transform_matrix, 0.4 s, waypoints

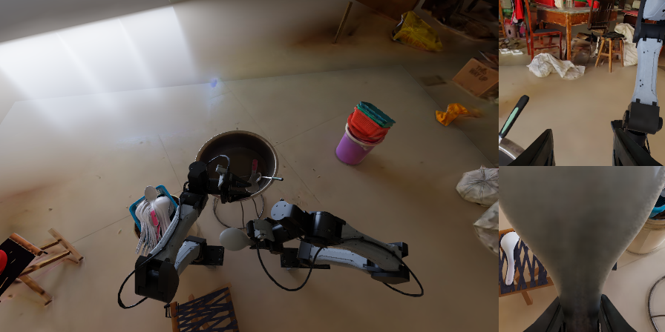R 2 -1 656, -18 76 -62, 98 15 -10, 23. L 184 25 675, -5 -100 -3, -100 5 7, 39. Camera -133 8 1352, 52 2 -85, 3 -100 0
right matrix: -0.017 0.983 -0.183 0.002 0.628 0.153 0.763 -0.001 0.778 -0.102 -0.620 0.656; gripper: 0.023
left matrix: 0.065 -0.997 -0.051 0.184 -0.033 0.049 -0.998 0.025 0.997 0.067 -0.030 0.675; gripper: 0.039

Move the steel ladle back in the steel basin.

right matrix: -0.095 0.980 -0.177 -0.093 0.816 0.179 0.550 0.062 0.571 -0.092 -0.816 0.541; gripper: 0.000
left matrix: -0.113 -0.988 -0.105 0.240 -0.257 0.131 -0.957 -0.006 0.960 -0.081 -0.269 0.649; gripper: 0.040
